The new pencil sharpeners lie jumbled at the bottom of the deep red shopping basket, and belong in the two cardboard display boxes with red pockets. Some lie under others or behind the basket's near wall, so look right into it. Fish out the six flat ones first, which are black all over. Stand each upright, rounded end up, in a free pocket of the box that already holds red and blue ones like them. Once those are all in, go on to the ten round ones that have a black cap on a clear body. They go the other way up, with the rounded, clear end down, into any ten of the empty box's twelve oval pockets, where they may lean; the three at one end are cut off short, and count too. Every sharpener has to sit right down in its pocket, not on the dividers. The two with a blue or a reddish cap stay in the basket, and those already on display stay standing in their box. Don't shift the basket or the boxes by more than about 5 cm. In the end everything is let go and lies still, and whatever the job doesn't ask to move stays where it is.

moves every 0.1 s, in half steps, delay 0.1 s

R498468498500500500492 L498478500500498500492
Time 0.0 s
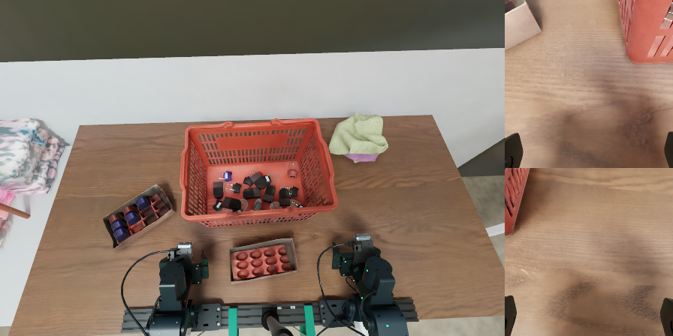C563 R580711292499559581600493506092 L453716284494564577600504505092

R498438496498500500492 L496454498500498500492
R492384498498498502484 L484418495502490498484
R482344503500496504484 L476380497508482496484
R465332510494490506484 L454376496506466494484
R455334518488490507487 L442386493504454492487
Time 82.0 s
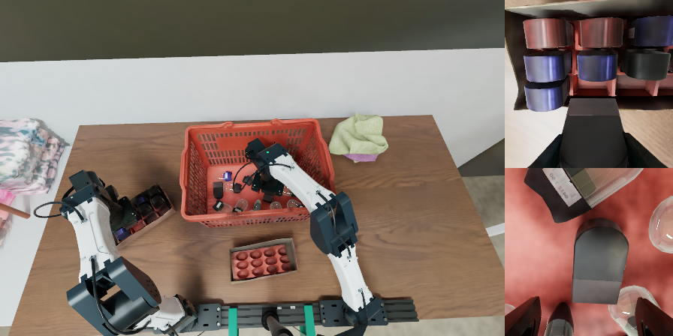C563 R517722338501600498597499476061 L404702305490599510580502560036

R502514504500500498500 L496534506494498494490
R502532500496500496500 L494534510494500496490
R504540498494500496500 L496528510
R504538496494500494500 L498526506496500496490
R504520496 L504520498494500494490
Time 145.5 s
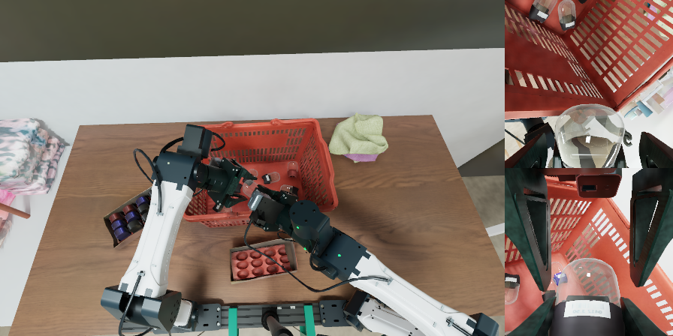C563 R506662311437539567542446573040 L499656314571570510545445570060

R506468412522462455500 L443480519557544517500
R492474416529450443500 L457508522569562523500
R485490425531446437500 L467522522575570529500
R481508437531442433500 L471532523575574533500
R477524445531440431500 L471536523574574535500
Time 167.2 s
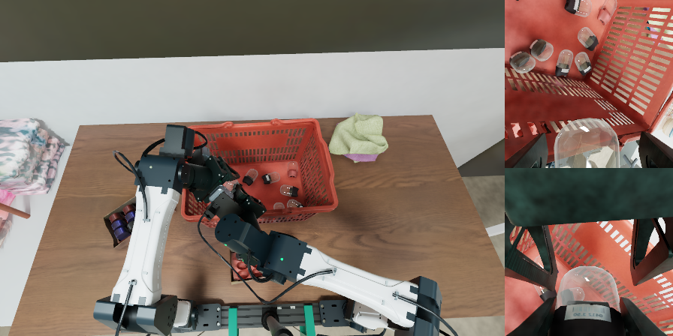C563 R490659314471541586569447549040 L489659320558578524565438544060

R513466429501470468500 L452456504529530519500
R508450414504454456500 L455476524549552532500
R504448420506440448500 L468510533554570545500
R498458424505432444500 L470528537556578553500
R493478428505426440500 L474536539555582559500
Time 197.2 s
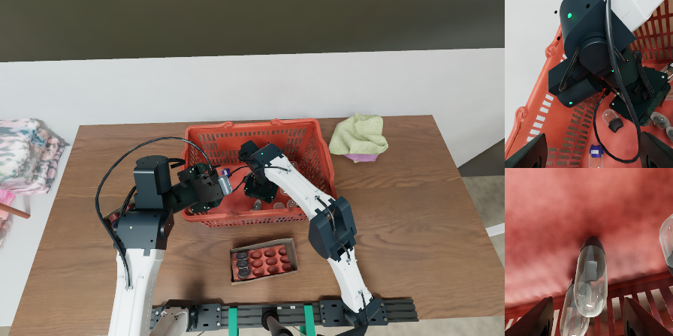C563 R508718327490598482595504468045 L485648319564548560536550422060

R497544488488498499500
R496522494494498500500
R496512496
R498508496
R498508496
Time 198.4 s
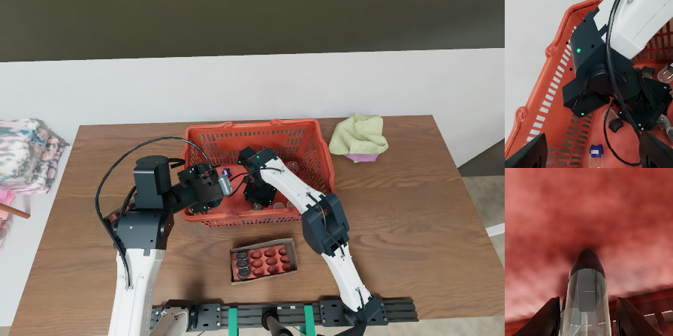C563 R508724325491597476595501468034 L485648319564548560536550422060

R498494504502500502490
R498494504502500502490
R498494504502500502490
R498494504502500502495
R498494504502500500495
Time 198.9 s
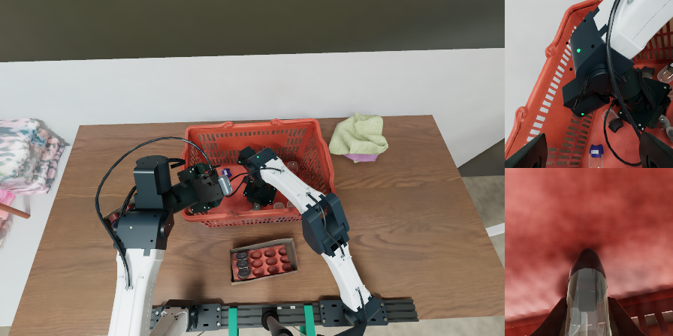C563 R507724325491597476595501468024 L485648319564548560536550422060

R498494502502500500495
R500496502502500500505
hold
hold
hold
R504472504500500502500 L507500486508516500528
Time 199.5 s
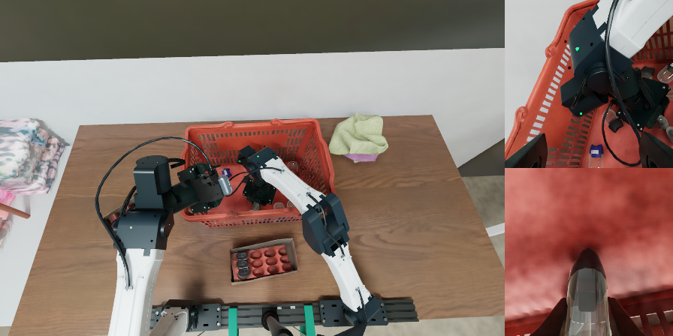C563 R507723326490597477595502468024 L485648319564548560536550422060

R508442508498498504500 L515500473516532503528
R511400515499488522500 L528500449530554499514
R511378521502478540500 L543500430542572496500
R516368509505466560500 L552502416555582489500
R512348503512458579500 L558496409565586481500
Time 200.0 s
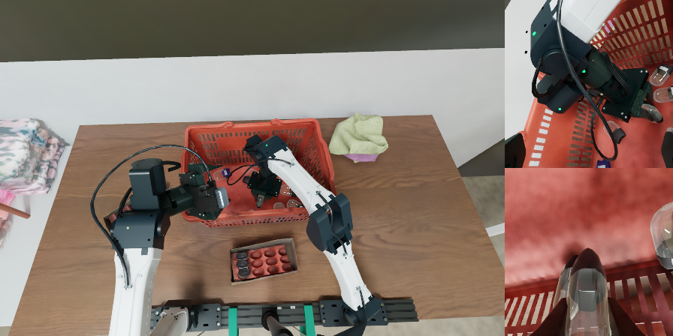C563 R510710328483595473596510472024 L487648314576541550518561423088

R507340488522450589500 L566492417565578477500
R507350472528446589500 L571490427561570475500
R504370464534444590500 L569494443539550480500
R500378464542444590500 L568502455517536485500
R502382458552446588500 L546506466500520490500
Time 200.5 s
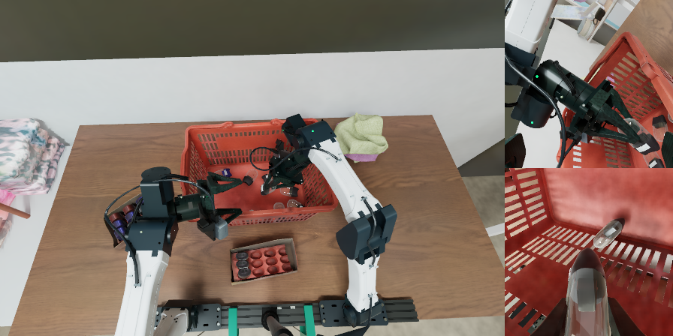C563 R516683328444580478581558502024 L498648305594518528499587450088

R502384452560450589500 L525512473488512493500
R503388440566452587500 L513512477486508495500
R503394432570456587500 L511510478490508496500
R504406422574458584500 L511510478492508496500
R504412414576460582500 L511510478492508496500
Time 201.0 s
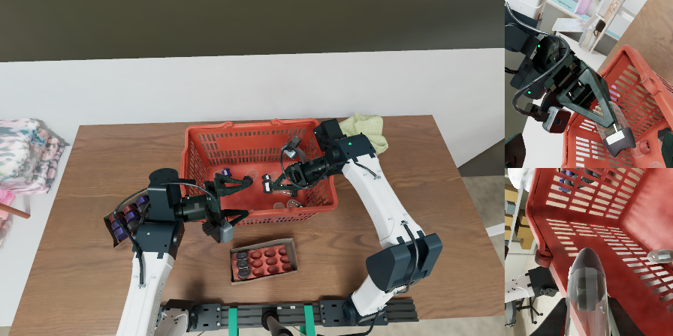C563 R519665319415551484538579548024 L501648304596515524499587450088

R496422412573464573500 L509506484496506498500
R488428413569468569500 L506500490
R475444429548476552500 L502500494
R467460438520482537500
R472480451493486518500
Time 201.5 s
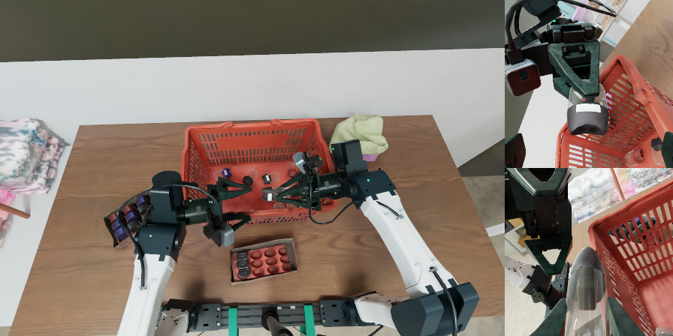C563 R517652308403520487498545589024 L502648301597515521498585448088

R488500461472490505500
R495506478476494501500
R497506482484494501500
R497504482488494501500
R497502482492494504500
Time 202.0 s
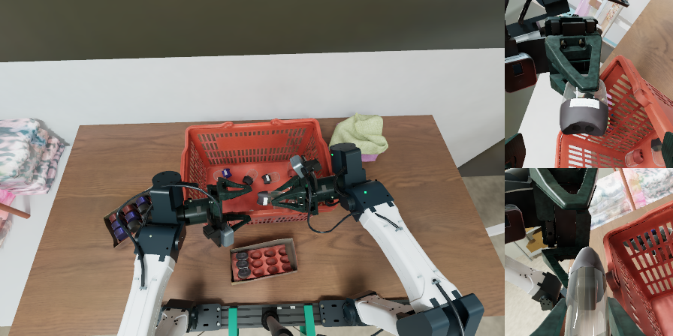C563 R515650305403516484494548587024 L502648301597515521498585448088

R497504484492494502500
R498500490
R500496494
R500494500
R500496500
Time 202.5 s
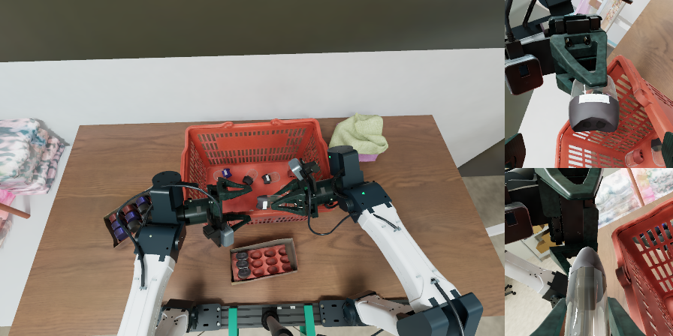C563 R515651303403514481491553584025 L502648301597515521498585448088

R500496502
R500496502
R500496502
R498496502
R498494502
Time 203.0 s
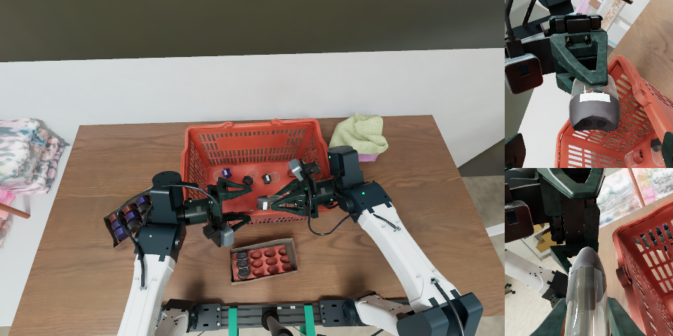C563 R515651303403514481491553585025 L502648301597515521498585448088

R500496502
R500496504
hold
hold
hold
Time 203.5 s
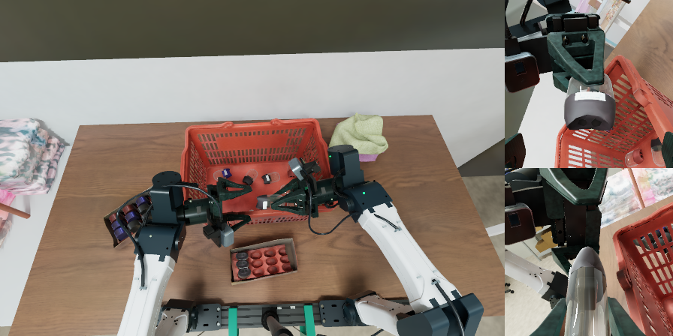C563 R515650303403514481490551585025 L502648301597515521498585448088

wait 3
L516498501500502500500
L530496501498502502500
L548500504
L553506512
L545514518492496502495
L533520522486492501495
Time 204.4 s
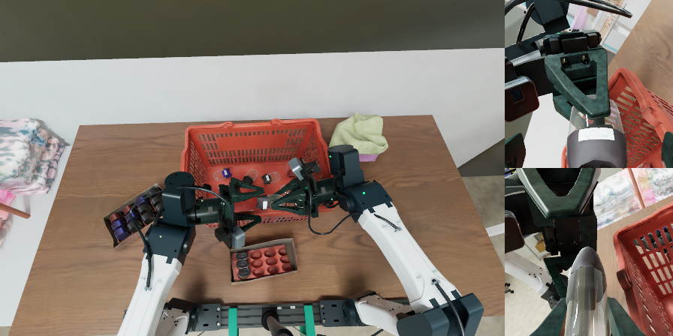C563 R515650303403514481490551585025 L510647300598514517496588453087

L519518521488492501490
L509514516490492502490
L505510514492494502490
L503508512494496502490
L506508510494498502490
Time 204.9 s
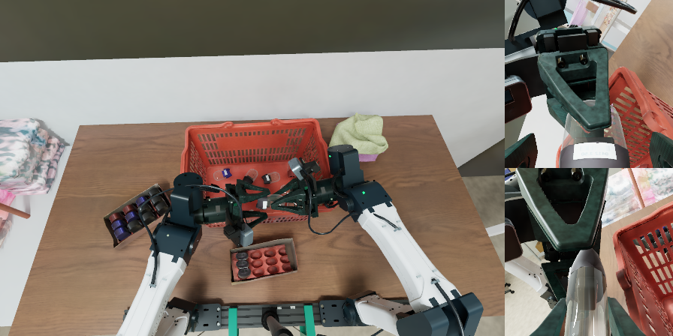C563 R514650303403514481490552585025 L512648301597515519496587450071

L506506510494498500490
L504504508496498500490
L502500504498498500490
L500500502498500500490
L500498502500500500490
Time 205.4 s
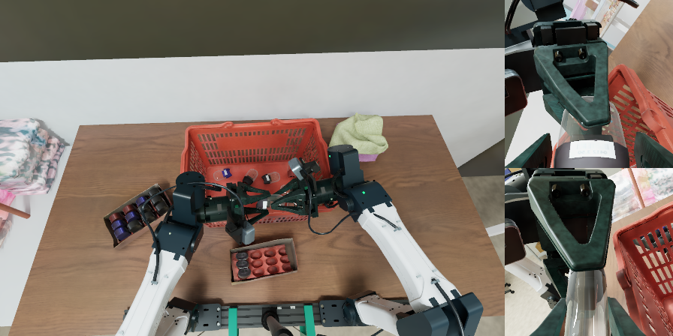C563 R514650303403514481490552585025 L513649302597516519496585448052

L500498500500500500490
L500496500502500500490
L500496498502500500490
L500496498502502500490
L500496498502502500495
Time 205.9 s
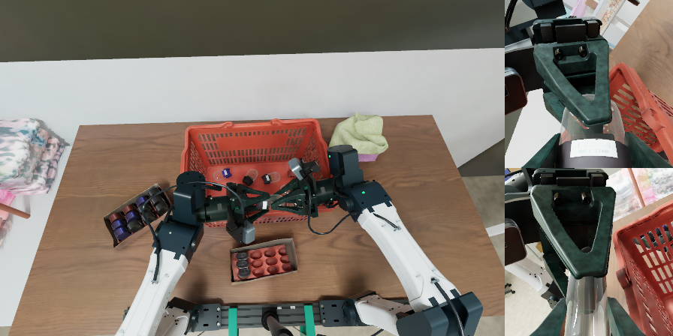C563 R514651303403514480491552585025 L513650303597516520496585447041

L500496498502502500495
L500496498502502500495
L500496498502500500505
L500496498
L500496498
L500496498
L500496498
L500496498
L500496498
hold
L500496498
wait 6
R500500498500500500519
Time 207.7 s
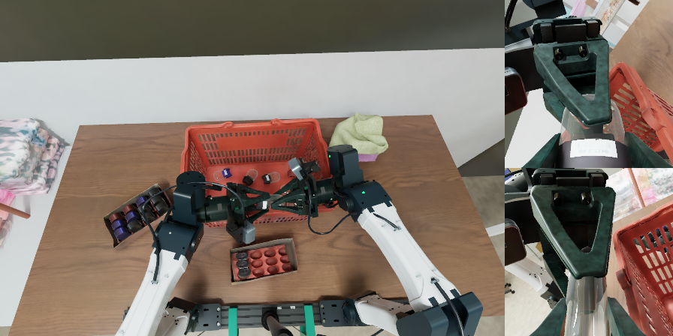C563 R514651303403514480490552585025 L513650303597517520496585448040

R500500498500500500519
R500500498500500500511
hold
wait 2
R528504509492502492500 L478508491498496506500
R555508521487504483500 L457516482497492512500
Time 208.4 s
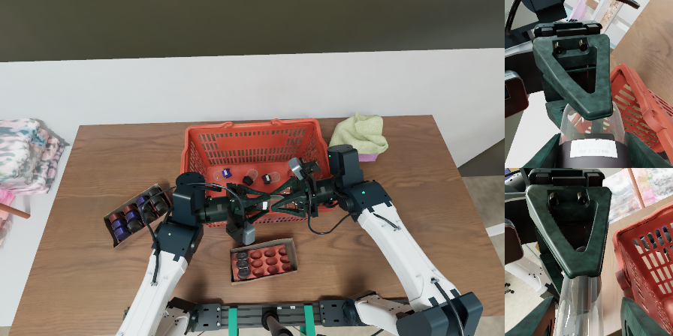C563 R515651302403515480491556583043 L513650302597517520496585447040

R554524553485506469500 L456538464503484532500
R539548576490504457500 L462554456512478551500
R521570575477508443513 L476574461521484571500
R513580569461514434513 L481588473526490583500
R509584560443528425506 L480598491530500591500
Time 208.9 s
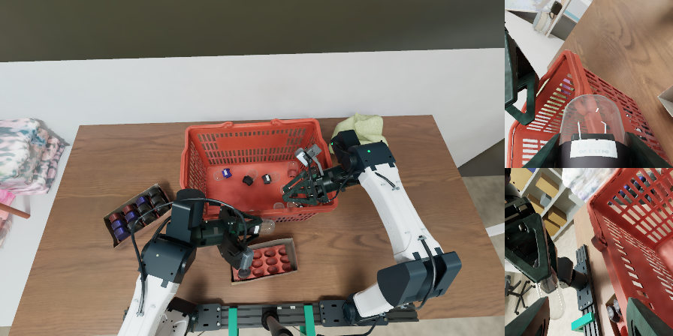C563 R523655311409535480514574566053 L508660289587544522476576439040

R507590558434538421500 L476604499532506596500
R504592554432550421500 L474600507536514594500
R504594554432558421500 L472602509536520594500
R505594556437570423500 L469602511538524590500
R507596558443576423500 L471600513540530586500
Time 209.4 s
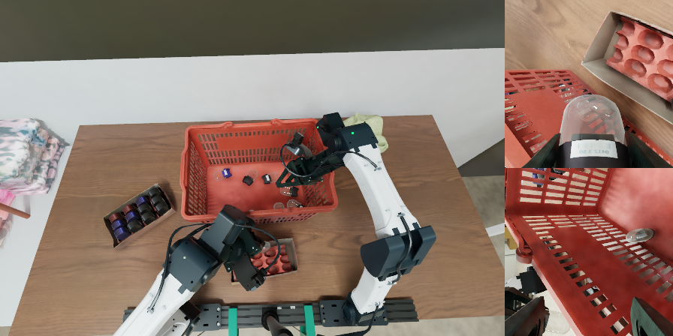C563 R523669324428567483562573529055 L508679281553582520429556458040

R507596558449584428500 L469604513537526574500
R507596562459590430500 L465614510529522563500
R509596564467596432500 L467600513522512545500
R511594565473598435500 L471582513515506531500
R511596565483602439500 L476556509509502520500
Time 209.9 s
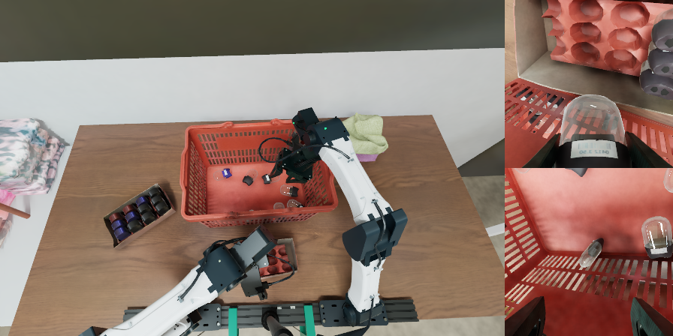C563 R523685336456589492587541474055 L507696281527592529407533481040

R513596567491606442500 L480538505505500516500
R515600565498608448500 L484528503503500512500
R517602569506608452500 L486526503502498510500
R521608561510600458500 L486526501500498510500
R524616553512590463500 L486526501500500510500
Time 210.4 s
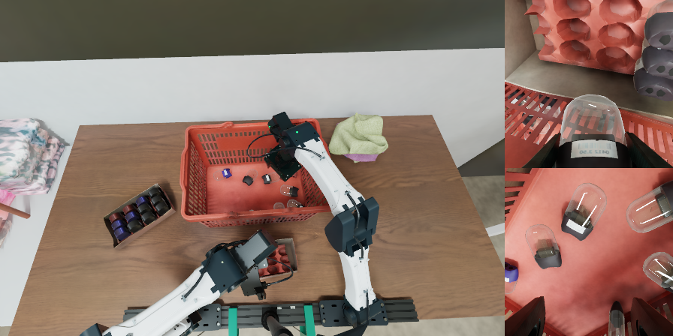C563 R523701350484598510564518425055 L505699282524592531406530483040

R522606535507566472500 L488522501500500508500
R525600515501544476500 L494512502
R522576501497526482500 L496506502
R516554493495514486500
R513540489493506488500
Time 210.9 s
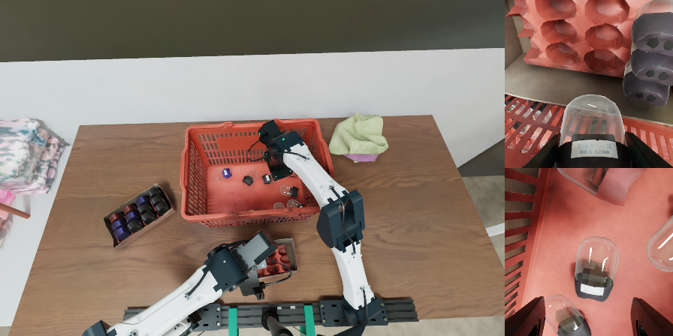C563 R525713358500598520536519409055 L504701282520593531405526483040

R509538488493502488500
R509538488492500490500
R507538488492500490500
R507532488492500490500
R504522490494500494500
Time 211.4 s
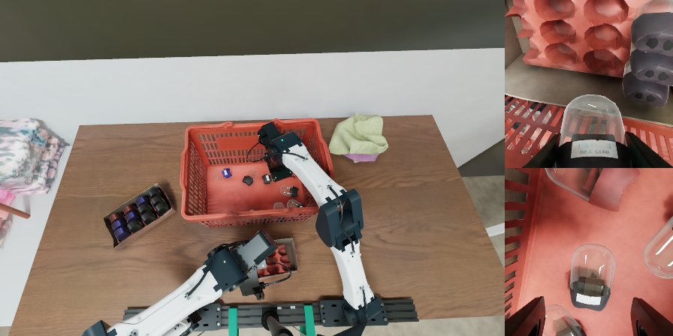C563 R525716357502598519536517408055 L504702282520593531405526483040

R502510494
R502502496
R502500498
hold
R502516508502494496500 L508504502500504502500
R501532518504488492500 L516510505500508502500
R503554518500488490500 L514518507498506504500
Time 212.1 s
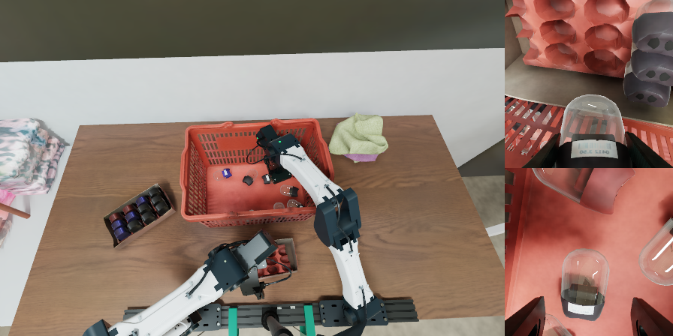C563 R526719357505598518536515408055 L504702282520593531405526484040

R505566514497490488500 L508524502494504508500
R506556508496494492500 L506538502491502512500
R502536510500496494500 L506546502489502514500
R498512510 L506546502489502514500
R498502510 L504544500489502514500
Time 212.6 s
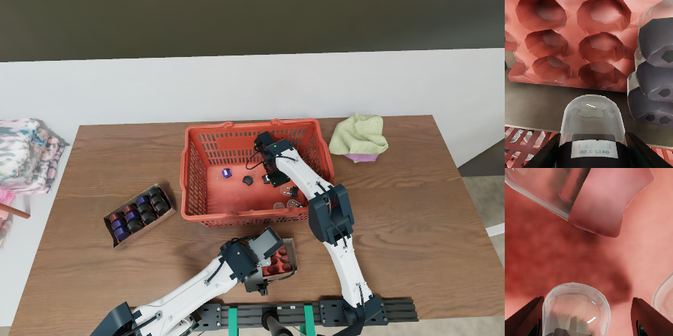C563 R527730358511598515540509409055 L506710283513596526403518484040

R496500510 L504536502492500510500
R494500510 L504528502494500508500
R494500510 L502526500494500508500
R496500508 L504522502496500506500
R496498506502496502495 L504522502496500506500
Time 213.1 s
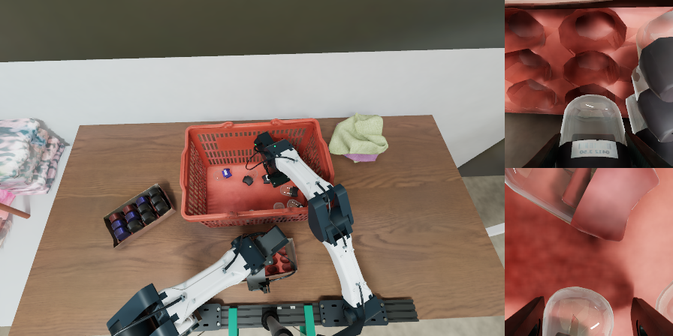C563 R527731358511598515540510409055 L506717284506598520402509484040

R496496506502498502495 L504522502496500506500
R498496502502498502490 L504518502
R498496502502500502490 L504512500
R500496500500500500490 L504504500
R502498498498500500490
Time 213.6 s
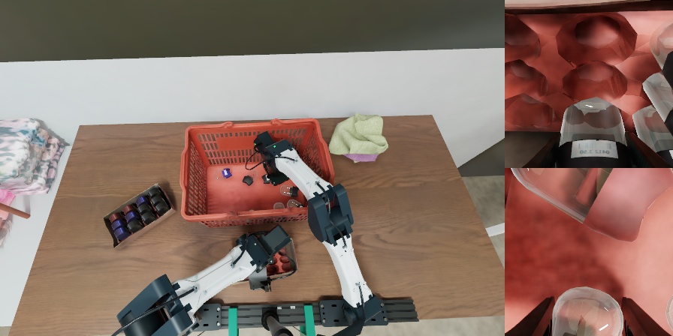C563 R527731359511598517542511410042 L507721284503598518402506484040

R500496498498500500490
R500496500500500500495
R500496500500500502495
R500496500500500502495
R500496500500500500505
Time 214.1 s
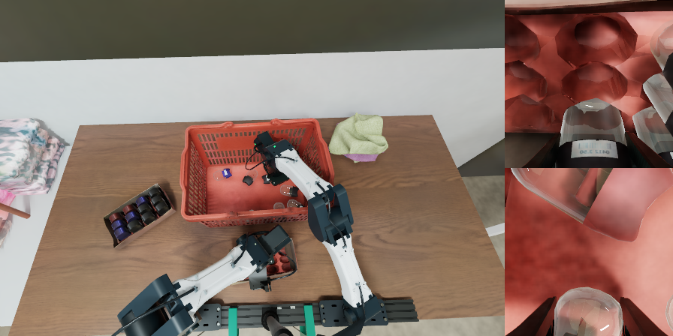C563 R527731359511598517542511410040 L507721284503598518402506484040

hold
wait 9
R498472494500500502500 L500500500500500500514
R497442486502500504500 L500500500500500500506
R489396477507500514500
R477350471515500525500
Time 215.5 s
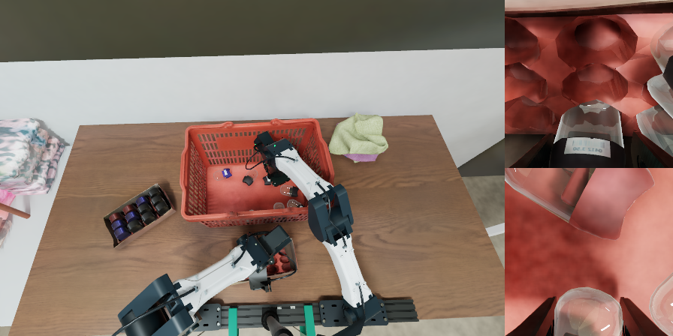C563 R528729357511598514542508410040 L507722284503598518401506484048

R466318456522496539500 L500476500
R459318444522494549500 L500452500
R457338434519492557500 L506414506
R455354432519492563500 L515386513506498490500
R465366426519492569500 L517356513507488472500
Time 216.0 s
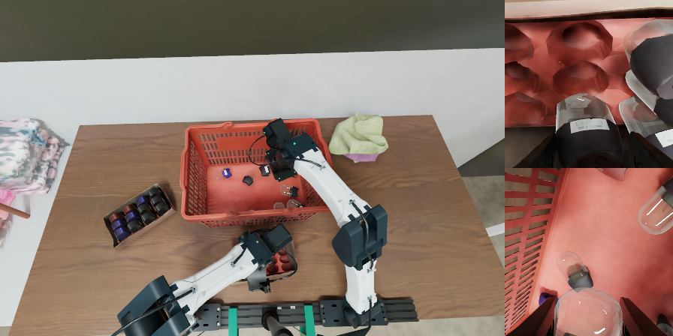C563 R521691349481593532539537416040 L505713283498599515401501484047

R476366423518490577500 L516342511506476458500
R486376421517492575500 L512336509501464444540
R494388422515492571500 L508338510497452436540
R485422435506494550500 L503350518491446432521
R477450445497494532500 L501356522489440429500
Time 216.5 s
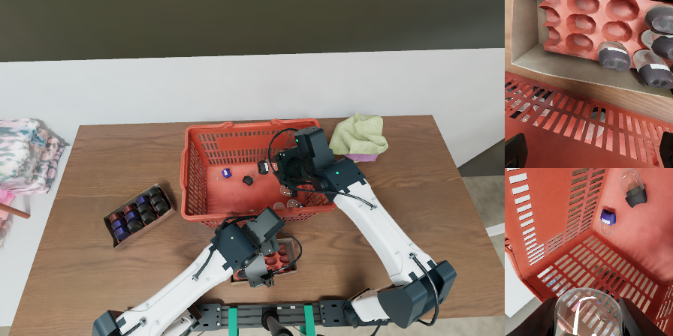C563 R517666338444569546521565427040 L506686285520596519409525467086

R479480469493496518500 L498368538485436429500
R487498479494498510500 L496376548483434429500
R493498486496498508500 L493386564481434429500
R495500488498498506500 L493394574479436429500
R497500488498498506500 L494402590479438429500
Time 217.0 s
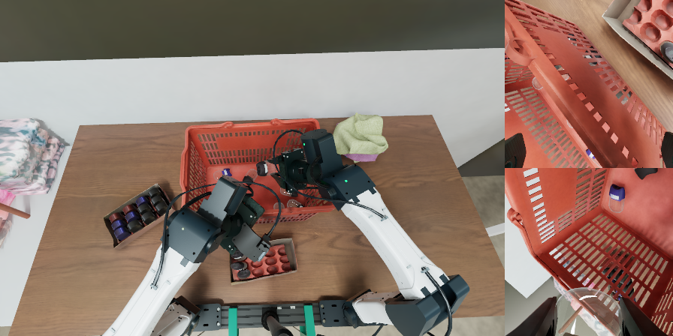C563 R515662334438565545516566426040 L503663297546584529449552431088

R497500488 L493412600477442429500
R496498490 L501426600477452433500
R498496492 L508436594479460437500
R498496496 L519462569482474453500
L524480547486484465500
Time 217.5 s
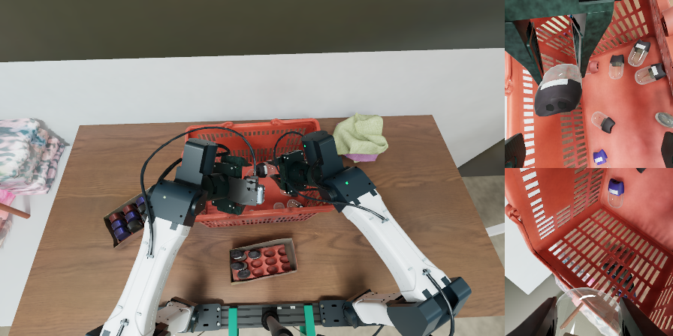C563 R515662333437564544515565426040 L501652319561567542498554416088

L519482523493492478500
L510480508497494484500
L504480500498498490500
L502482498500500492500
L502482498502502492500
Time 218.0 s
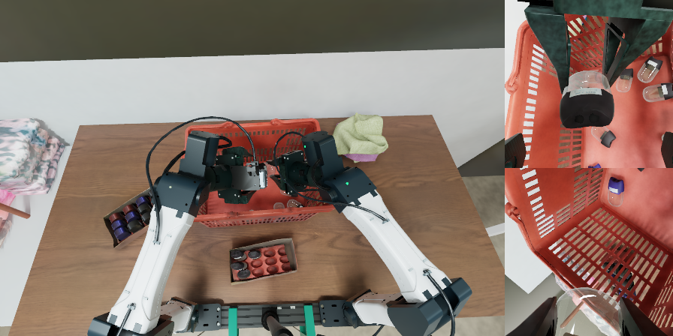C563 R515662333436564543515565426040 L504652324565563543509549414088

L502482498502502492500
L502484498502500494500
L500486500
L498486502
L496488500
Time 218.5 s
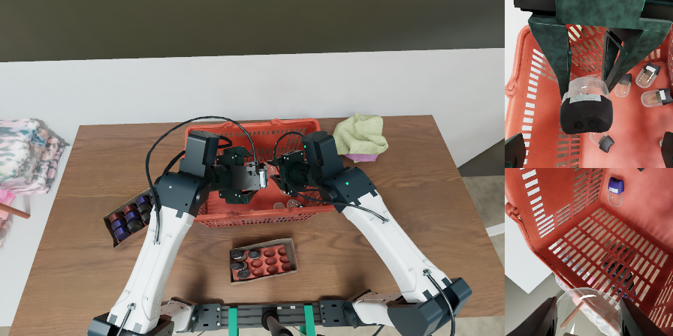C563 R515662333436564543515565426040 L505651323567562542509548413088

L496490500
L496494500
L496494500
L498494500
L498494500
L498496498
hold
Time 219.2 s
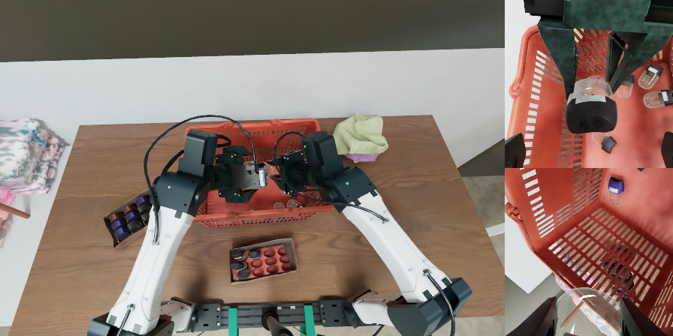C563 R515662333436564543515565426040 L504650324567561542510549414088

hold
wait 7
L512512509498500502500
L521520515494498506500
L535534524492498506500
L545548532492498506500
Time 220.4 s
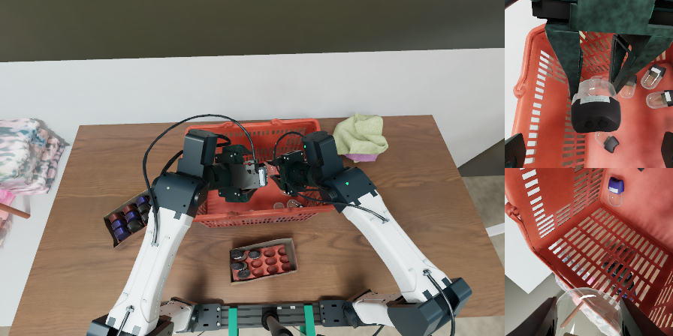C563 R515662333436564543515565426040 L505649324566561544511550414088

L543552528492498504495
L533552520490498506495
L522548509490498506490
L516546505488500505490
L512544503488500505490
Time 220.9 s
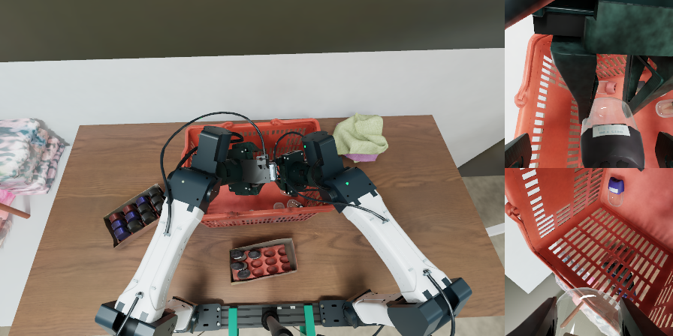C563 R515662333436564543515565426040 L510651329566560545511551415078

L512544501490502506490
L512542501490502506490
L512542501490502506490
L510534500492500504490
L506522500494500504490
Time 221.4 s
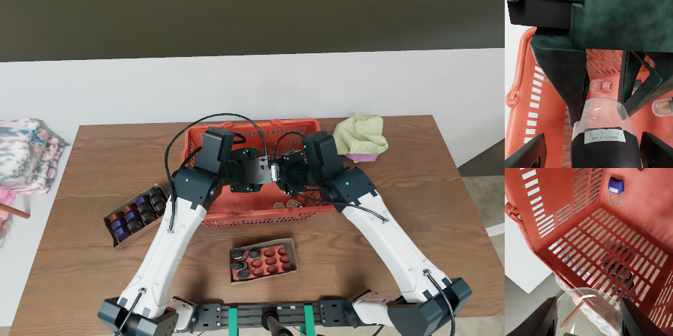C563 R515662333436564543515565426040 L511654329565562543510549413059

L502508500498500502490
L502502500500500500490
L500498500500500500490
L500498500500500500490
L500498500500500500490
